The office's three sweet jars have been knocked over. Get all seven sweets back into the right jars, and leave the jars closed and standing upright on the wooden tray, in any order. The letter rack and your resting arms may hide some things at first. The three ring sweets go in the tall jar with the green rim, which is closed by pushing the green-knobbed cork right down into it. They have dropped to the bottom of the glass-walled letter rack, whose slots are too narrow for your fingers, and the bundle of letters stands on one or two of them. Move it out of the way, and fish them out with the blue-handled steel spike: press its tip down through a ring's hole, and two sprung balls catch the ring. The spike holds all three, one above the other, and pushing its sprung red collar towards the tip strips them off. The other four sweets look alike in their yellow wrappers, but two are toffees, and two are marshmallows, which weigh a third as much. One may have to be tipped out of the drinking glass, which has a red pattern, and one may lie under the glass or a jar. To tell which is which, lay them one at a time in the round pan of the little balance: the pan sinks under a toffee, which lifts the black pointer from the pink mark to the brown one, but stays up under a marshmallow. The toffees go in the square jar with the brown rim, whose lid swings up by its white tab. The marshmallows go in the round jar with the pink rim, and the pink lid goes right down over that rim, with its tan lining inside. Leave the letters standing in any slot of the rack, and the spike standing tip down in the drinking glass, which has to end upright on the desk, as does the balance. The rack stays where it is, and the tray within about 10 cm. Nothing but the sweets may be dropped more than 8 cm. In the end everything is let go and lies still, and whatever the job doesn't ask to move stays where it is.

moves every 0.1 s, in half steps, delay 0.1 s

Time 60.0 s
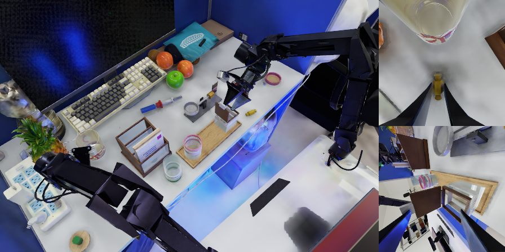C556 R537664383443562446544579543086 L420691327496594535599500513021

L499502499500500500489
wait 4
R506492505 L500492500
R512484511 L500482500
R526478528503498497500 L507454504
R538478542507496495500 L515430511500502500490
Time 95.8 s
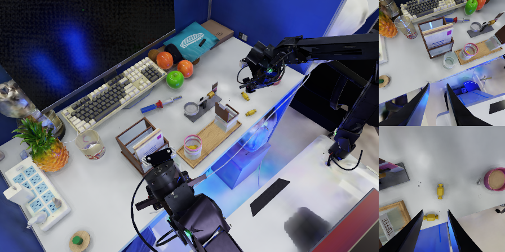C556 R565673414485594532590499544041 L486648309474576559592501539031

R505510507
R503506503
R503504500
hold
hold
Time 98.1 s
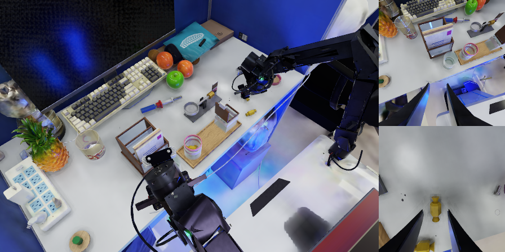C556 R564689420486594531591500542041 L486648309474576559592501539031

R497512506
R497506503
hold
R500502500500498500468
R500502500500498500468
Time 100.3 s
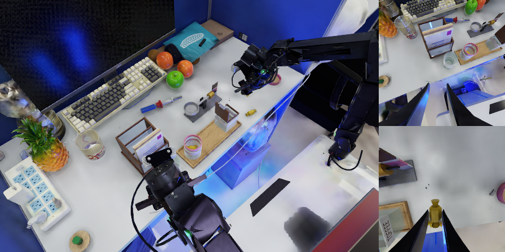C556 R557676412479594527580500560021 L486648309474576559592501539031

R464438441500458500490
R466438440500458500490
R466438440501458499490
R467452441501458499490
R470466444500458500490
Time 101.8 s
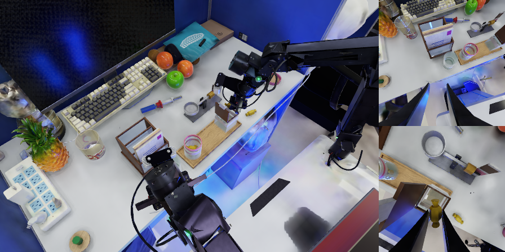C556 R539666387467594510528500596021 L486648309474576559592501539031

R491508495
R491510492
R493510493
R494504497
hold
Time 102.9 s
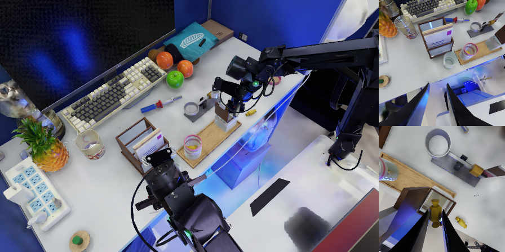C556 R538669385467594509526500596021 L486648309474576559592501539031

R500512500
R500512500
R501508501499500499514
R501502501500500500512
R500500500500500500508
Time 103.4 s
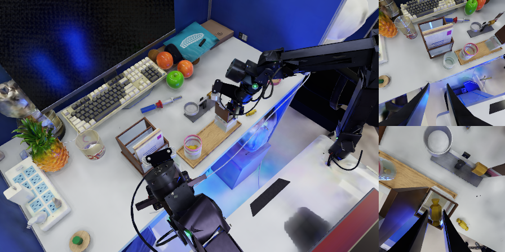C556 R538671385467594509526500596028 L486648309474576559592501539031

hold
hold
hold
R506490500
R508480497
R518460500500494497500
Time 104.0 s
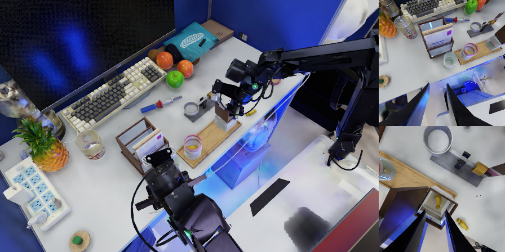C556 R538671385467594509526500596032 L486648309474576559592501539031

R526446501500488497500
R537450509500476494500
R545460513500466492500
R552486520501458493510
R558504522501454496510
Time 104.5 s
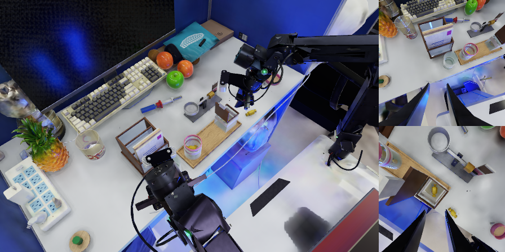C556 R545661388469595505513498599034 L486648309474576559592501539031

R559522524499452499506
R557532524499452501500
R535522512497466503500
R531520514499466504500
R535524515497464506500
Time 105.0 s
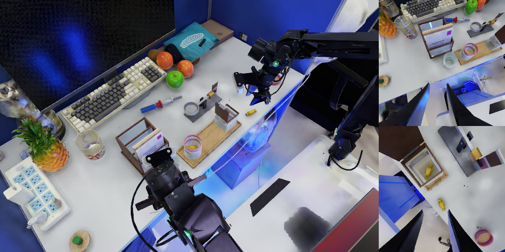C556 R557667395471595496483499599041 L486648309474576559592501539031

R536524516499468504500
R529516510499472504500
R523514507497474506500
R522514506497478503500
R519512503497482503500
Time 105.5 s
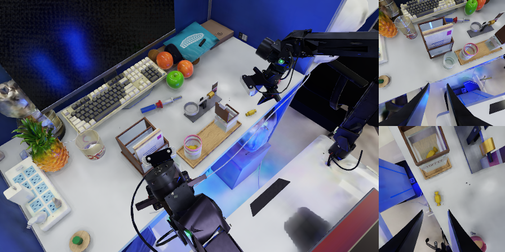C556 R565671399470595490464499593041 L486648309474576559592501539031

R514512499496484502500
R511510497496488502500
R510510495496490502500
R511508497496490502500
R511508499496488502500
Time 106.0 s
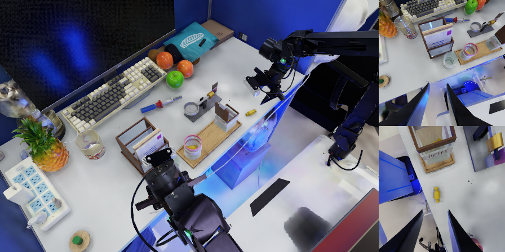C556 R568673401470594487456498590041 L486648309474576559592501539031

R513510498496488502500
R508508494494492500500
R502504491494496500500
R501502490
R500500492
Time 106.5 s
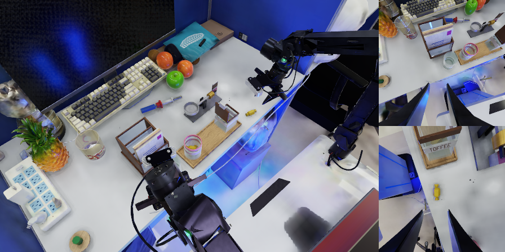C556 R570675402470594485452499588041 L486648309474576559592501539031

R500500492
R500500492
R500500494
hold
hold
hold
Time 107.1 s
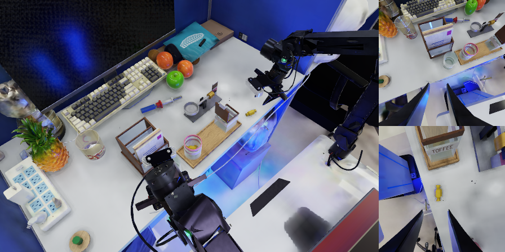C556 R570675401470594483452500587041 L486648309474576559592501539031

hold
R494516497
R488534495
R484548494
R483546495
R484538497
R489532498
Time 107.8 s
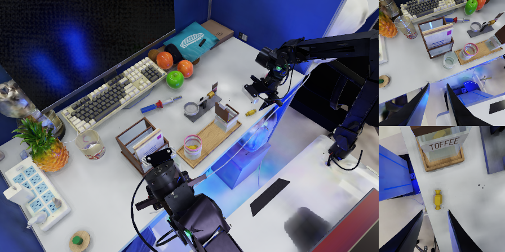C556 R567683400470594482451501587041 L486648309474576559592501539031

R490526499
R493522499
R494518500
R497512500
R497512500
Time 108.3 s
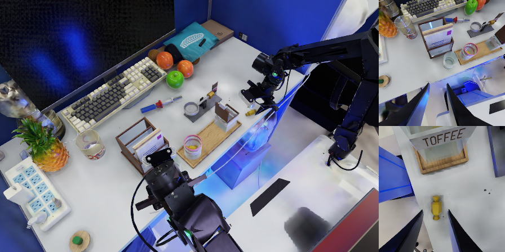C556 R565688399470594483451500587041 L486648309474576559592501539031

R497516500
R497518500
R499514499
R500510500
R501506501
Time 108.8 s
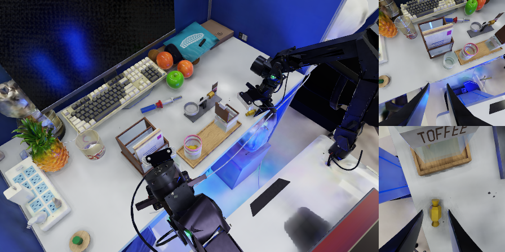C556 R564690398470594482451500587041 L486648309474576559592501539031

R501504501503504500468
R501504501501504499468
R501502501501502499480
R500498503503502500489
R500498503503502500489
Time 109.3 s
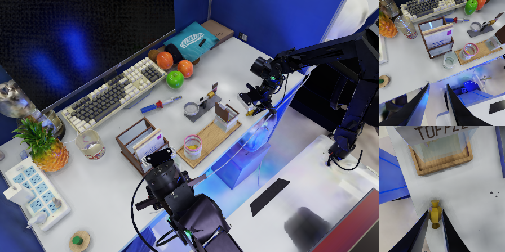C556 R564691398470594483452500588021 L486648309474576559592501539031

R500500503503500500489
hold
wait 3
R500488500
R500478500
R493452496499506501490
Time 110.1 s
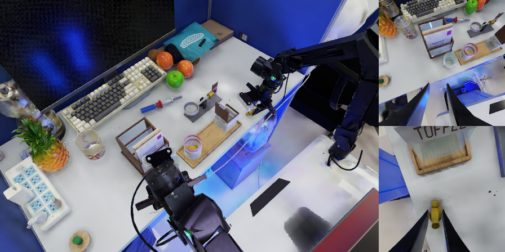C556 R565690399470594484452499588021 L486648309474576559592501539031

R485432492500512503490
R468412485502522507490
R458406478500532508490
R451410477498540511490
R449420479496544513490
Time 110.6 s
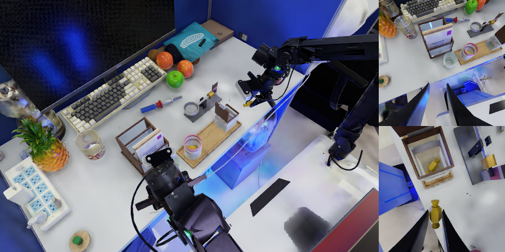C556 R558672395462592491464495593021 L486648309474576559592501539031

R448446480495544514490
R447468482494542519490
R447488485493540520490
R450496487493538520490
R461496495495528517490
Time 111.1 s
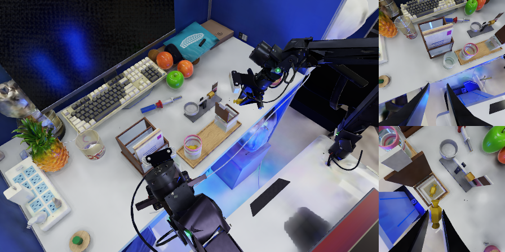C556 R546664389450587500494496600021 L486648309474576559592501539031

R467498498496518513490
R473502497499514510490
R476506494499510507490
R479508497499510507490
R480506498500508506490
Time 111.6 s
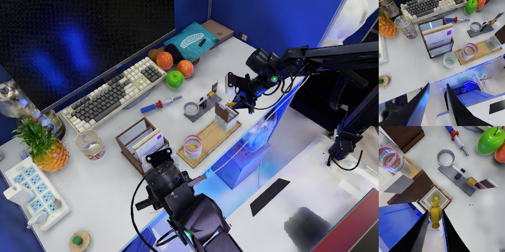C556 R541665387445583504506499600021 L486648309474576559592501539031

R483506498502506504490
R484508499
R484510499
R489508501
R492502503
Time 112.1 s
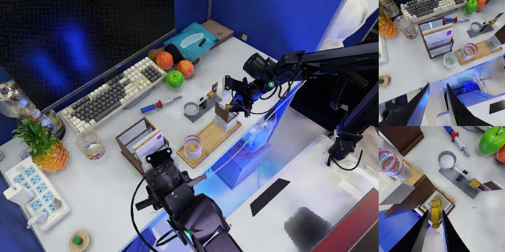C556 R538667385444582505508499600021 L486648309474576559592501539031

R493500505
R493498505
R493498505
R493498505
R496498504
R497498503
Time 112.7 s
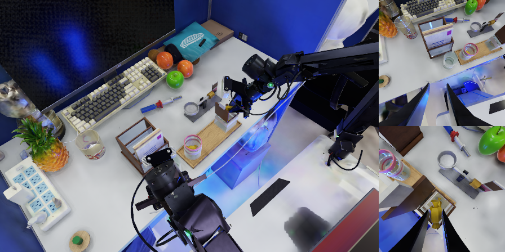C556 R538667385443582506509499600021 L486648309474576559592501539031

R497498503
hold
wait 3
R500506500
R499512499
R500516497
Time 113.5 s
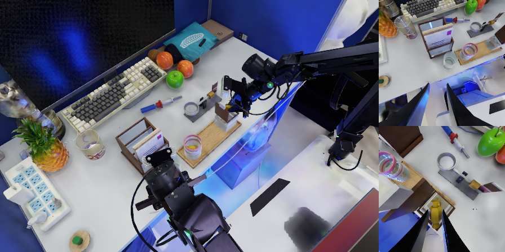C556 R537667385442582506509499600021 L486648309474576559592501539031

R503520497
R503516494
R503514494
R501514496
R503510497499500499514
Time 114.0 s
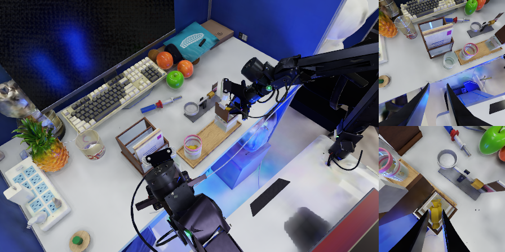C556 R537670385442582507509499600021 L486648309474576559592501539031

R503506497499500499512
R503504497499498499508
R503504497
R503504497
R503504497
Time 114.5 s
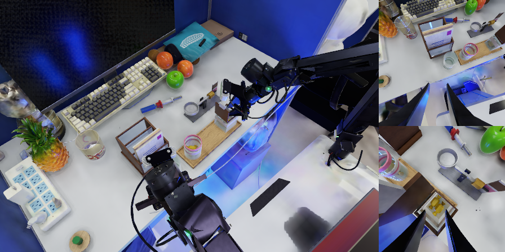C556 R537671385443582506510499600032 L486648309474576559592501539031

R503502497
R503502497
hold
hold
hold
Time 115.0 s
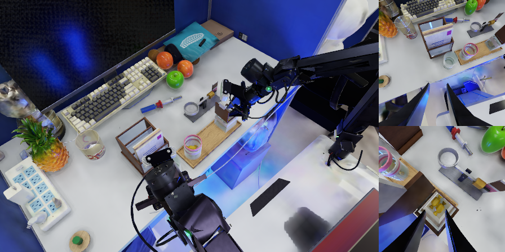C556 R537671385443582506509499600032 L486648309474576559592501539031

R508490500 L503506503504502501500
R517478499 L503512505509502502500
R521450497 L505516510509504502500
R521432497 L503512511509504502500
R513442498 L502508510507504501500
R507442498 L503510511507504501500
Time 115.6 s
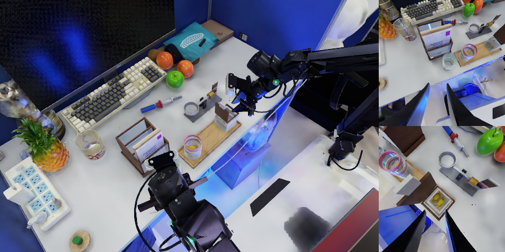C556 R541662384443582506509499600032 L487650310474573563592500538031

R504434498 L505514512509506502500
R503418500 L506516514510506504500
R501418496501502499500 L505516515510508504500
R501422493500502494500 L505516515512508505500
R500440494500504494500 L505514512510506504500
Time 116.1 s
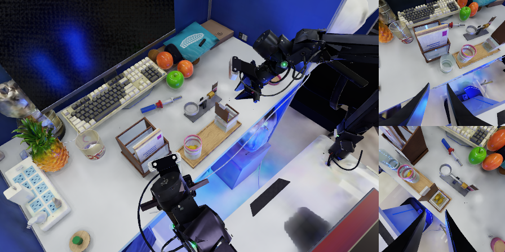C556 R541645384443582506509499600032 L488654312475568569594500535031

R482468484495512485500 L505514515512506505500
R465484474493518475500 L507518517513508504500
R453496463491522468468 L507520517513508504500
R454502464491526465468 L507516517514508505500
R460516467491524465482 L505514515513508506540
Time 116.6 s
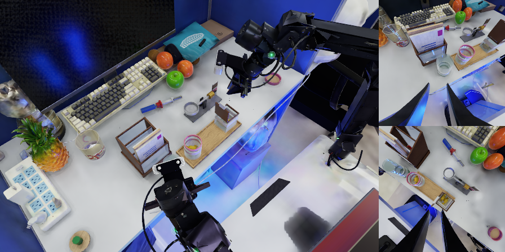C556 R531637378456590506517501599009 L489659314476562575595499531031

R469528472491524465500 L507514517512508505540
R489552485494516471500 L505512515510506504536
R505570494497510476500 L505508512510506504517
R506562503501506484500 L505506510509504502507
R506546511501504490500 L503504508507504501500
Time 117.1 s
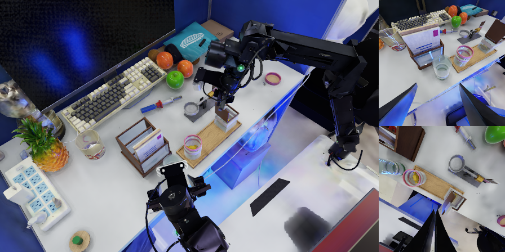C556 R525648373479598504528502596000 L490663317477555580596500527081

R514536518501504493500 L503504508506504503500
R523518526 L503504508506504503500
R529498531 L503506505504504501500
R529486531 L503504505504504501500
R531492531 L503504505
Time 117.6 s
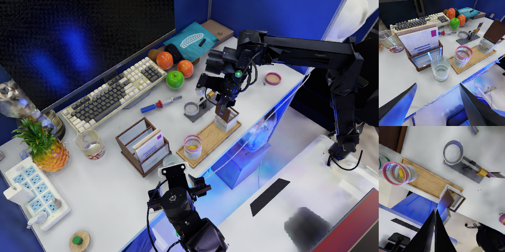C556 R530655377484599504530501595000 L491665318478553582597500526081

R530502530 L503502505504502501500
R528506528 L503504505504502501500
R525510526 L502502504
R524514524 L502502504504502501500
R521520524 L503502505
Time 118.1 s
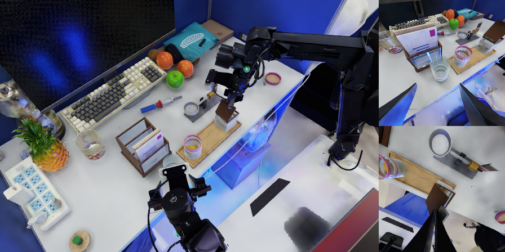C556 R537658384484599504530501595000 L491666318478551583597501525081

R520524523 L504502504
R515526519 L502500504504502501500
R511524515
R505514510
R502510507
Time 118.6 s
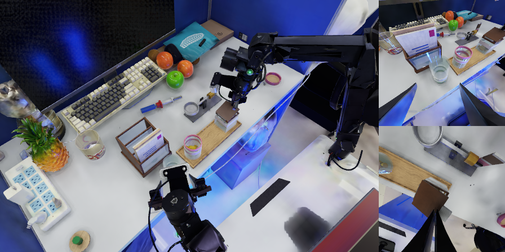C556 R542665388484599504530501595000 L491666319478549584597501524081

R502510504
R502512504 L501500501
R502510504
R502504504
R500504503
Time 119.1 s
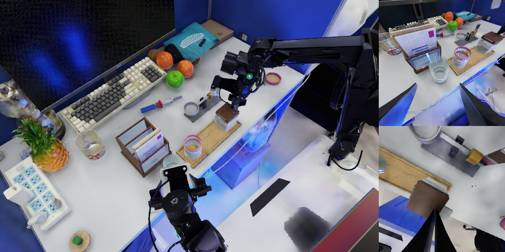C556 R542669388484599504530501595000 L491666319479549585597501524081

R500508503
R501508501
R500504503
R500504503
R501504501
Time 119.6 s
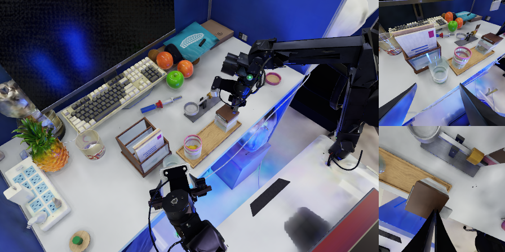C556 R542670388483598504530501595000 L491666319479549585597501524081

R501504501
R500504500
R501504501
R500504503
R500504503
R501504501 L498510514
R501504501 L493518529
R500504503 L487520539
R500504503 L484514542
L486510536
L486508531
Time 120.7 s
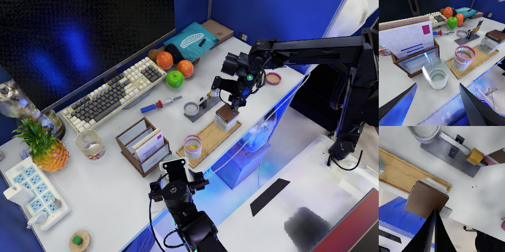C556 R542670388483598504530501595000 L490672326481551584598500522081

L489506525
L490506520
L491504516
L493502510
R501504501 L493500510
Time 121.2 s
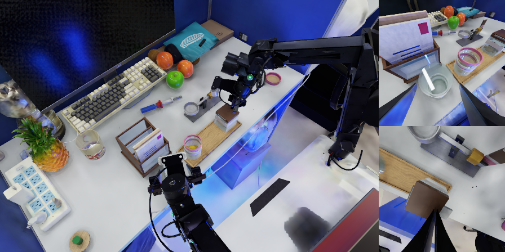C556 R542670388483598504530501595000 L489674331480550584597500523081

R501504501 L494502513
R501504501 L492504515
L492500515
R501504501 L493496510
L495494506
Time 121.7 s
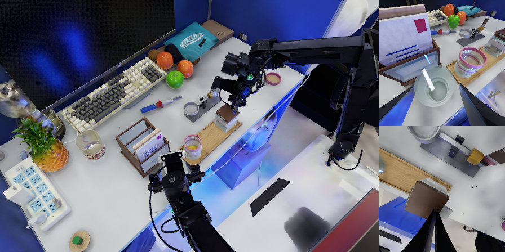C556 R542670388483598504530501595000 L488676333480550584597500523081

L495494503501498501460
L496494502501498501460
L496496502501498501460
L497496500500498500460
L497496500501500501460
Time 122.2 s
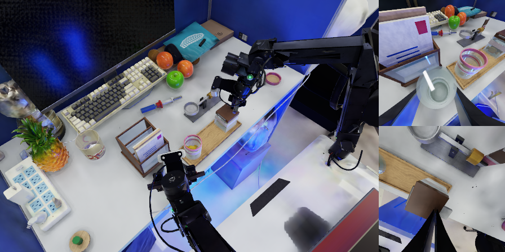C556 R542670388483598504530501595000 L488676334480550584597500523056

L497496500501500501460
L499496501
L500496503
L500496503
L500496503
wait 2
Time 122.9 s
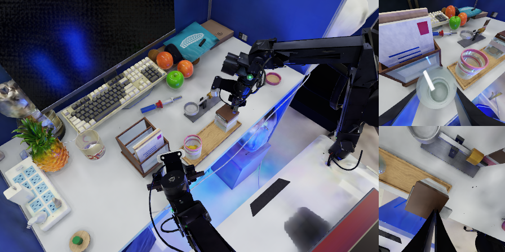C556 R542670388482598504530501595000 L488675334479550584597500524056

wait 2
R501494501 L500488500
R501482501 L500476500
R503466500503498505500 L501450499500500494490
R505452497504496514500 L503432497500500492490
R507454498505496521500 L504426496502500486490
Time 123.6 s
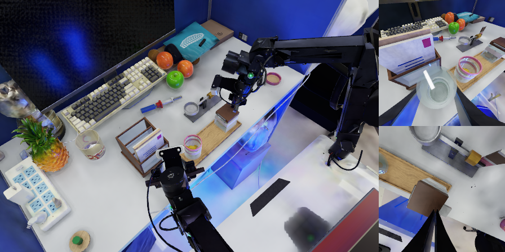C556 R542667388481598505529501596000 L487667335480547586597500523056

R504462498506496524500 L504434493500498482490
R503470497504496525500 L505440494500500479490
R501466496505494531540 L510440501501500472490
R501460496508494536540 L516440509502500467490
R498458496508494539540 L525462523499500462490
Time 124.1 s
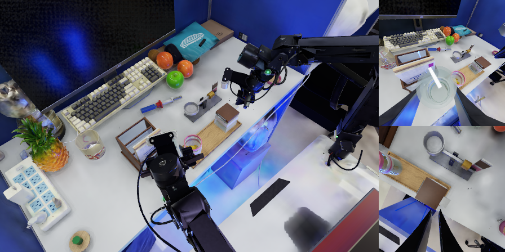C556 R545661387463592507526503597021 L487649335486546588596485523056

R498458496508494539540 L533486532496502456490
R498460496508492539538 L537502536493502454490
R498458496508492539523 L538500539493502454490
R498458496506492538508 L538498542496502453490
R498458496506492538500 L538498542496502453490
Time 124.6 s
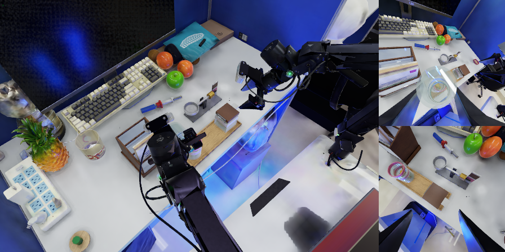C556 R547654386438578509520504598081 L494645344503550587587456523056

R498460496508494536500 L536496543498502455490
R498458496508494536500 L535492545498502455490
R498458496506494535500 L538492545498502455490
R498458496506492535500 L538492545498502455490
R500460494508492534500 L538490545498502455490
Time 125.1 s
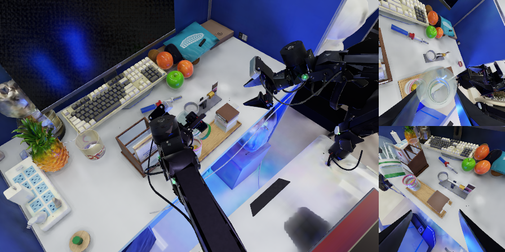C556 R549648385420559509515505599081 L502645355521548585566429524056

R500460494506494532500 L538490545499504456490
R500460494506494532500 L538490545499504456490
R501462496506494532500 L536488543498504455490
R501462496506494529500 L536486543498504455490
R501462496504496528500 L538486545498504455490
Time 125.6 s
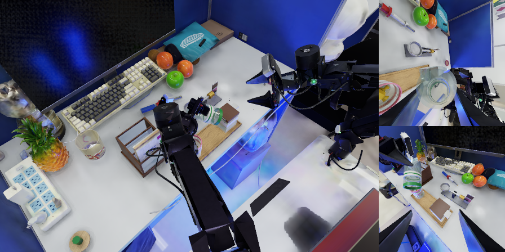C556 R550643384408540507509503600081 L509645366538540583539411525056

R501466496504496525500 L538488545498504455490
R501468496503496524500 L536488543498504455490
R500472497502496518500 L535486542498504458490
R500476497502498513500 L532486536498502460490
R500482497500500508500 L524486527500502470490
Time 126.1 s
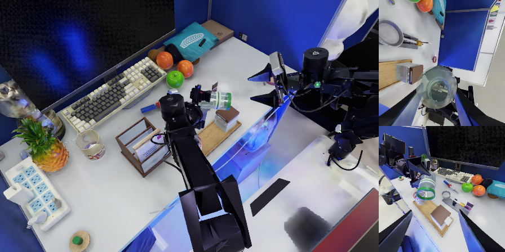C556 R551639383404526506506502600081 L517644377551528582508404527056

R499486499500500508500 L521488522500502476490
R500486500500500506500 L518488519499502480490
R499486499500500506500 L515490516498502482490
R499486499 L512492513499502483490
R499488501500500506500 L511494512499502486490
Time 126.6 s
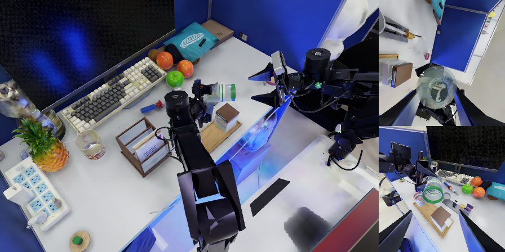C556 R551638383403523506506502600081 L521643382555519581492404528056

R500492500 L510494507500502492490
R499492499 L509492508500502492490
R501494499502498504500 L510494509501502490490
R500496500 L510496509501502490490
L507496504501502493490
